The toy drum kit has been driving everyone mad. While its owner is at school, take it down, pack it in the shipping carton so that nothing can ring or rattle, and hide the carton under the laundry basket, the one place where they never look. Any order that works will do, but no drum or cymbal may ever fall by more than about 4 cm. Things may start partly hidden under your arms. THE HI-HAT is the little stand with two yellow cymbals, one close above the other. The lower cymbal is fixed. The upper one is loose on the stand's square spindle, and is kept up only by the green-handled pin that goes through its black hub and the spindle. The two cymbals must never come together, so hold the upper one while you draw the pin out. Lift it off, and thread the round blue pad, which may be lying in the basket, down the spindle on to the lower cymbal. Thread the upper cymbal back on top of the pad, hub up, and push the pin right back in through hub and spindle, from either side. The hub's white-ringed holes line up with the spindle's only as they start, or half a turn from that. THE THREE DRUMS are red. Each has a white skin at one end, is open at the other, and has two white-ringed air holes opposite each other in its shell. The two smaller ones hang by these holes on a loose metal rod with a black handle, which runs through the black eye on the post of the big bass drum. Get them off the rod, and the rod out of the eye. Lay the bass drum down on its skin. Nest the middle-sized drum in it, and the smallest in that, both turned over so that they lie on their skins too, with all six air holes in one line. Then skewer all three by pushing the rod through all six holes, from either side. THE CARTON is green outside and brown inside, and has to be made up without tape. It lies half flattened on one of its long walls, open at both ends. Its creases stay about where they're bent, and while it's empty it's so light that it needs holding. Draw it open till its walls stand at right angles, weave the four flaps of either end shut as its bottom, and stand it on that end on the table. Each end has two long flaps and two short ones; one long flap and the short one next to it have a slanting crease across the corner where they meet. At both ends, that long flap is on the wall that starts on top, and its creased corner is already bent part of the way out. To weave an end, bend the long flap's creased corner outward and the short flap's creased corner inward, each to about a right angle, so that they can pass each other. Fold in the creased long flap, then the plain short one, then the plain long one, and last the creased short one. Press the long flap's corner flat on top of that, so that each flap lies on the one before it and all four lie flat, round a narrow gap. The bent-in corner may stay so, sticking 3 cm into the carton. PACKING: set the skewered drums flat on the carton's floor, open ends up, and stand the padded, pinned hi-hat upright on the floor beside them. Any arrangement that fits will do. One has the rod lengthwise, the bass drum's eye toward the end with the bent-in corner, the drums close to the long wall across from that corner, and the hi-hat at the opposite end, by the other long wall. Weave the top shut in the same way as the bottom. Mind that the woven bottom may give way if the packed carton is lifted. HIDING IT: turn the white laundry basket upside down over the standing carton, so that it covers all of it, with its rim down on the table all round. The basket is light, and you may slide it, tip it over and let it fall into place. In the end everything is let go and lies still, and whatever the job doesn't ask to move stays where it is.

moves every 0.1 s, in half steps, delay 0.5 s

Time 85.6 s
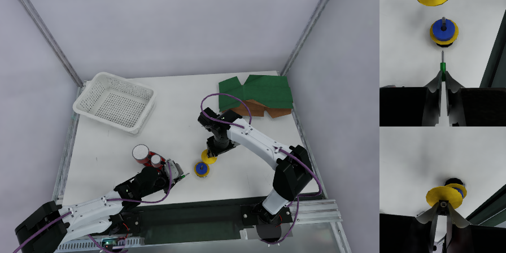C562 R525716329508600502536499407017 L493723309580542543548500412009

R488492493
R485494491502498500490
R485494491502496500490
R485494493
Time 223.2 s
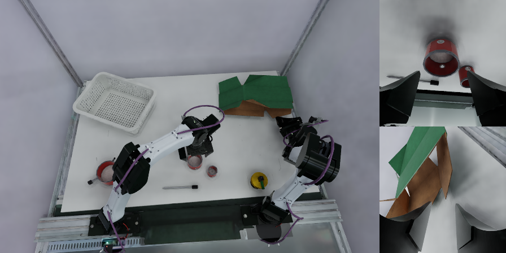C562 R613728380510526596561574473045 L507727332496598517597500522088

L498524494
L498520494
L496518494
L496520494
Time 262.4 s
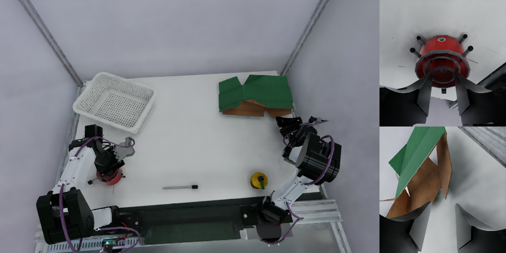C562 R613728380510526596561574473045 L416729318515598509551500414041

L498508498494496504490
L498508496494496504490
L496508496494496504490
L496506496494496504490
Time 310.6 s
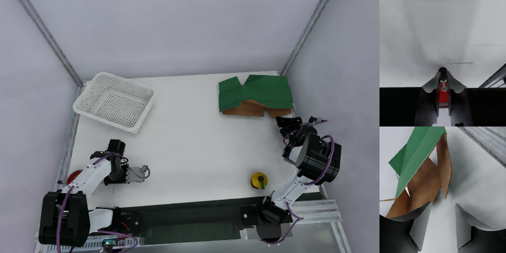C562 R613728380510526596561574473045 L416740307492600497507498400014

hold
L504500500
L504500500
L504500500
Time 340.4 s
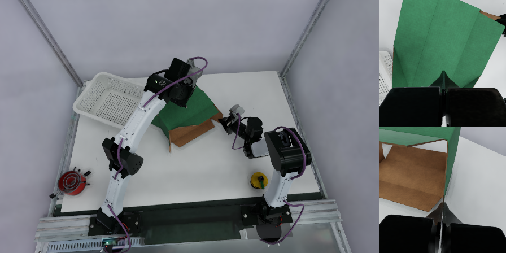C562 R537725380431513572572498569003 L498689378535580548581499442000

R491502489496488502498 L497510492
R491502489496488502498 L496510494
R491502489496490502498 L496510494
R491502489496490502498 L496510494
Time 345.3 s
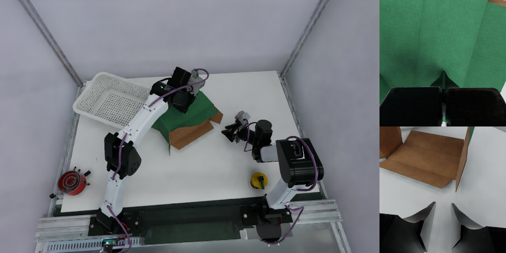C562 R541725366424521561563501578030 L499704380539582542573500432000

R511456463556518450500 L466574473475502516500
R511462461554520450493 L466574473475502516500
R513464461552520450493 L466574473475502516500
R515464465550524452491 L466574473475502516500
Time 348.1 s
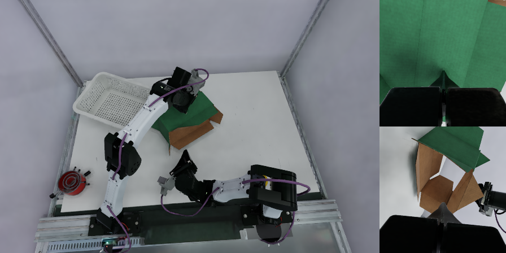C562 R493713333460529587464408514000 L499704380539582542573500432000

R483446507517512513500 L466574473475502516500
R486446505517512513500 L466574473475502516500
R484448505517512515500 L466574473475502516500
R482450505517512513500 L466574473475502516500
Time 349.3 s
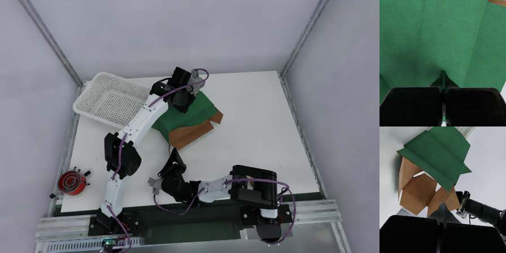C562 R483710334464523590448415500000 L499704380539582542573500432000

R500454504510512523500 L466574473475502516500
R500454504510512523500 L466574473475502516500
R500454504510512523500 L466574473475502516500
R500458504508510523500 L466574473475502516500
R500466504507508519500 L466574473475502516500
R502478502505506514500 L466574473475502516500
R500484502503504512500 L466574473475502516500
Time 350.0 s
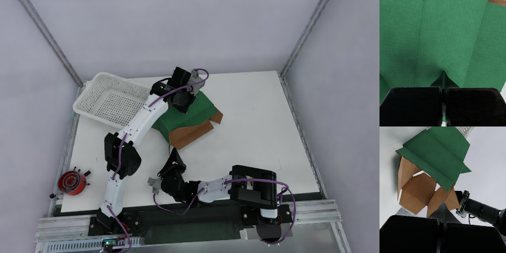C562 R483710334464522591448415500000 L499704380539582542573500432000

R500486502503502510500 L466574473475502516500
R498488502503502510500 L466574473475502516500
R498488502503502510500 L466574473475502516500
R498488500501502510500 L466574473475502516500
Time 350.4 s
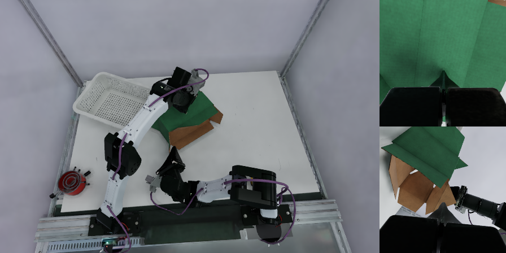C562 R483706334467518593452412499000 L499704380539582542573500432000

R498488500501500510500 L466574473475502516500
R498486500501500510500 L466574473475502516500
R498488500501500510500 L466574473475502516500
R498488502501500510500 L466574473475502516500
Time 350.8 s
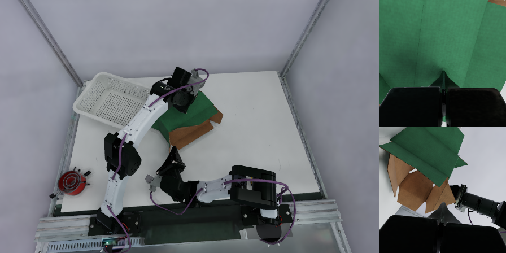C562 R483706334467517593452412499000 L499704380539582542573500432000

R498488502501500510500 L466574473475502516500
R498488500501500510500 L466574473475502516500
R498488502501500510500 L466574473475502516500
R487488513501500510500 L466574473475502516500
R476490524501498510500 L466574473475502516500
R467494536501498510500 L466574473475502516500
R465500543501496510500 L466574473475502516500
R475508536501498508500 L466574473475502516500
R484512523501496510500 L466574473475502516500
R491516509501496510500 L466574473475502516500
R497518508501496512500 L466574473475502516500
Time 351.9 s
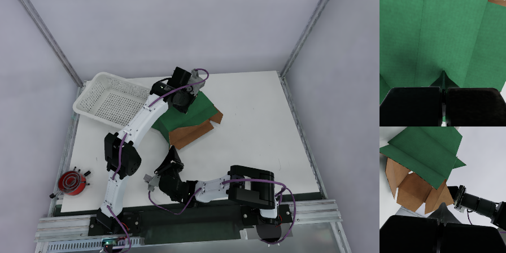C562 R481705335467516593453412499000 L499704380539582542573500432000

R505520508501496512500 L466574473475502516500
R513522511501496510500 L466574473475502516500
R517522511499496508500 L466574473475502516500
R519526510 L466574473475502516500
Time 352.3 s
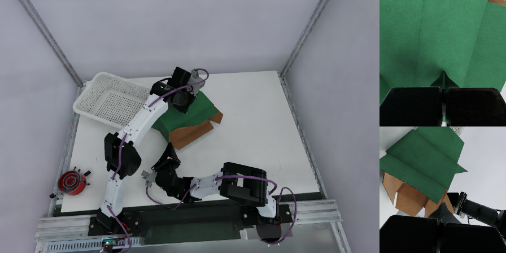C562 R478709339468517593452413499000 L499704380539582542573500432000

R517528509 L466574473475502516500
R515528507 L466574473475502516500
R515526507 L466574473475502516500
R517522507 L466574473475502516500
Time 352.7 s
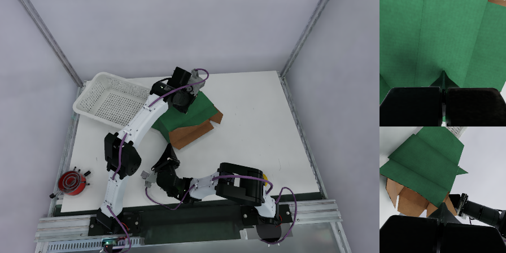C562 R478710339467515593454411498000 L499704380539582542573500432000

R517522507 L466574473475502516500
R515518507 L466574473475502516500
R513514509 L466574473475502516500
R512510507 L466574473475502516500
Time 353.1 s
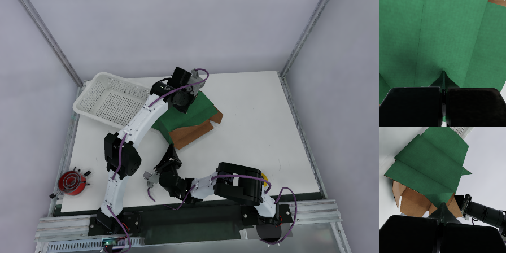C562 R479713339466515593454411498000 L499704380539582542573500432000

R512508507 L466574473475502516500
R512508507 L466574473475502516500
R512508507 L466574473475502516500
R512508507 L466574473475502516500
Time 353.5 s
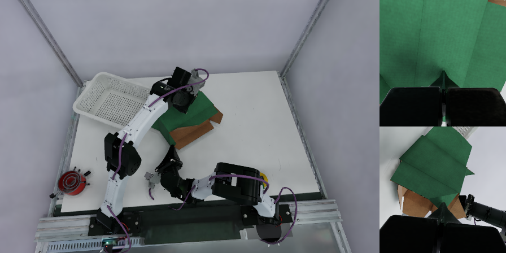C562 R480715339466515593454411498000 L499704380539582542573500432000

R512508507 L466574473475502516500
R510506507 L466574473475502516500
R506504504 L466574473475502516500
L466574473475502516500
L466574473475502516500
L466574473475502516500
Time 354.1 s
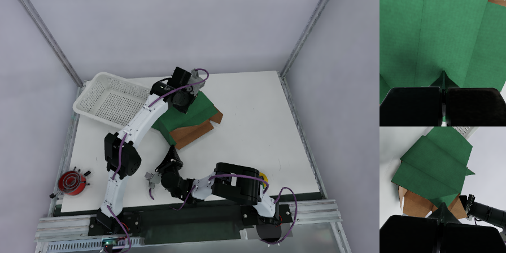C562 R480716340466515593455411498000 L499704380539582542573500432000

L466574473475500516500
R504500500494498504500 L466574473475502516500
R508496501488494505500 L466574473475502516500
R516490499475490508500 L466574473475502516500
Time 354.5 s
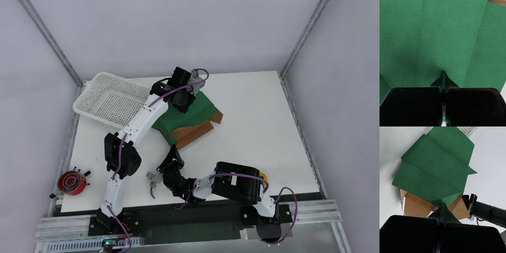C562 R481716340466515593456410498000 L499704380539582542573500432000

R522476500463484513500 L466574473475502516500
R524462498456482519500 L466574473475502516500
R524462496452480520500 L466574473475502516500
R523476490448478518500 L466574473475502516500
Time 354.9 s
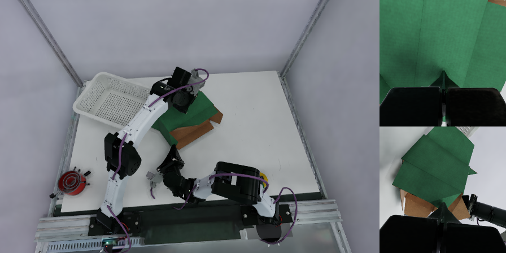C562 R482717340465515592456410498000 L499704380539582542573500432000

R525494486447476512500 L466574473475502516500
R523492486449476508500 L466574473475502516500
R521482488451476508500 L466574473475502516500
R510456495463482505500 L466574473475502516500
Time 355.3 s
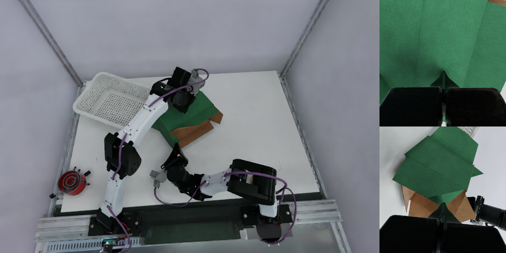C562 R485713341458526587461408509000 L499704380539582542573500432000

R500428504474486504500 L466574473475502516500
R487424509484490505500 L466574473475502516500
R487432509492492505500 L466574473475502516500
R493454514494496502500 L466574473475502516500
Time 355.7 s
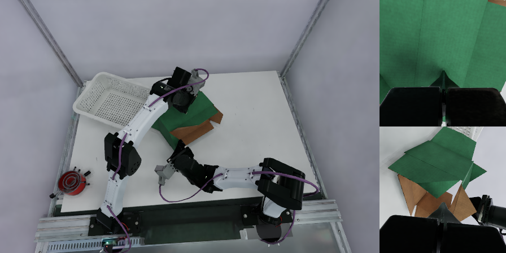C562 R489709342448539576468409526000 L499704380539582542573500432000

R495466518 L466574473475502516500
R490460527 L466574473475500516500
R488462531 L466574473475500516500
R488472523 L466574473475502516500
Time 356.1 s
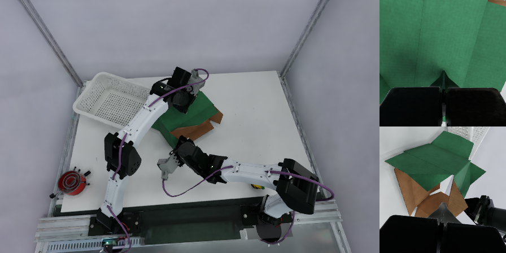C562 R490702344444547568468412535000 L499704380539582542573500432000

R489478519 L466574473475502516500
R487478517 L466574473475500516500
R486472521 L466574473475500516500
R488470523506498502500 L466574473475500516500
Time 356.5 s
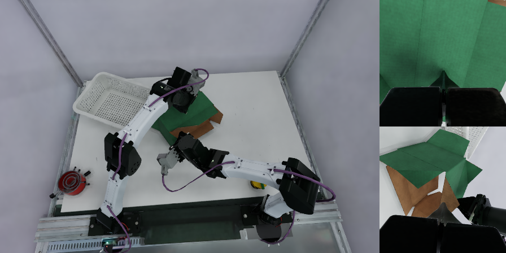C562 R490699348444549567468413537000 L499704380539582542573500432000

R488470525506498502500 L466574473475502516500
R490472525506498502500 L466574473475502516500
R490472523506498504500 L466574473475502516500
R491470517506498504500 L466574473475500516500
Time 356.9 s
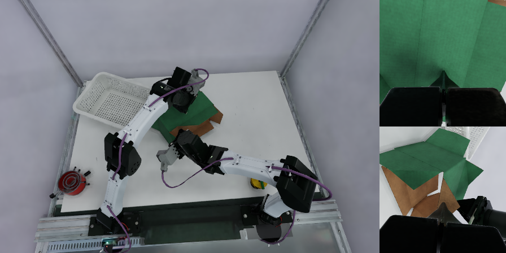C562 R489700350443551565468414539000 L499704380539582542573500432000

R491468513506500504500 L466574473475500516500
R491468513506500504500 L466574473475500516500
R491468513506500504500 L466574473475500516500
R491468513506500504500 L466574473475500516500
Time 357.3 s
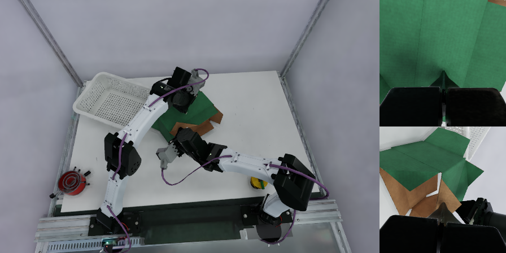C562 R489700352443551565467414539000 L499704380539582542573500432000

R491470513506500504500 L466574473475500516500
R493470514506500504500 L468574473475500516500
R495472512506500504500 L468574473475500516500
R495478508 L468574473475500516500
R496478506 L468574473475500516500
R496478506 L466574473475500516500
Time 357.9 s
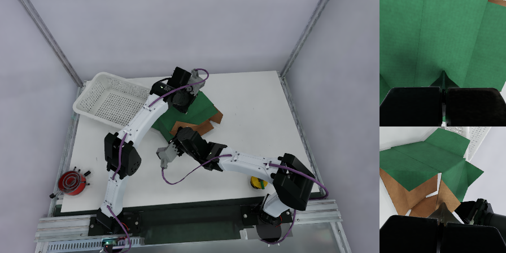C562 R489700353443551564467414539000 L499704380539582542573500432000

R496478506 L468572473475500516500
R496478506 L468572473475500516500
R496478506 L468572473475500516500
R498478506 L468572473475502516500
R498478506 L468572473475502516500
R498480506 L468572473475500516500
R498484504 L468572473475500516500
R498486504 L468572473475500516500
R498486502 L468572473475500516500
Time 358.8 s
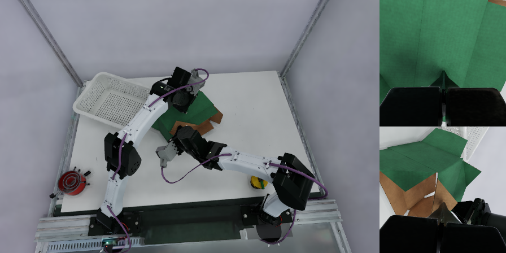C562 R488699354442550564467414538000 L499704380539582542573500432000

R498486502 L468572473475500516500
R498486502 L468572473475500516500
R498486502 L468572473475500516500
R498486502 L468572473475500516500
R512474497 L468572473475500516500
R529464490502502502500 L468572473475500516500
R557460492 L468572473475500516500
R583458496 L468572473475500516500
R589474497500502498500 L468572473475500516500
R590506503495498492500 L468572473475500516500
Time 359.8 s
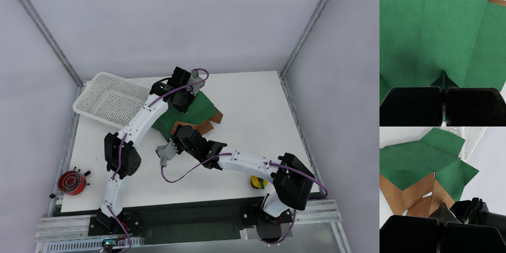C562 R488698354442550565467413537000 L499704380539582542573500432000

R584532506491494487500 L468572473475500516500
R583546510489492487500 L468572473475500516500
R581550520491492489500 L468572473475500516500
R568546525493490491500 L468572473475500516500
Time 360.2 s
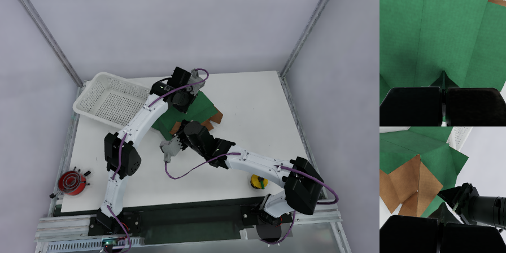C562 R495689356442544569473410535000 L499704380539582542573500432000

R541540515492488493500 L468572473475500516500
R518544503492486495500 L468572473475500516500
R499548492494486498500 L468572473475500516500
R491568483494488498500 L468572473475500516500
